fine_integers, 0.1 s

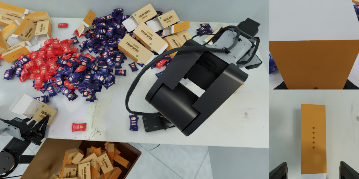R 94 -640 109, -8 -49 -87, -99 -3 11, 63. L 93 88 49, 85 -49 -20, -50 -87 -2, 40. Camera -121 -246 599, 43 -7 -90, -18 -98 -1
9402,-64045,10902,19492,-18444,3954,6318,9291,8842,4912,21395,-5878,17487,3982

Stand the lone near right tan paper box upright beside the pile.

9429,-64045,10883,19518,-18438,3966,6356,9293,8849,4911,21397,-5890,17491,7156
